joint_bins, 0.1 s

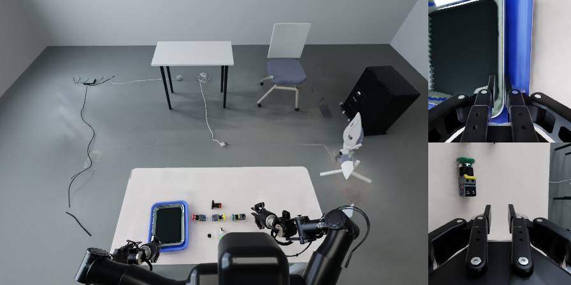R joints 99 -37 -46 113 56 -17 22, 392 -134 154, 57 35 -74, 79 2 62, 25. L joints -57 64 35 -100 -23 1 -10, 241 366 30, 41 -20 -89, -91 -10 -40, 15. Camera -44 71 1294, 62 1 -78, 2 -100 0

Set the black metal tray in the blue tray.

128 128 128 128 128 128 128 75 128 128 128 128 128 128 128 66
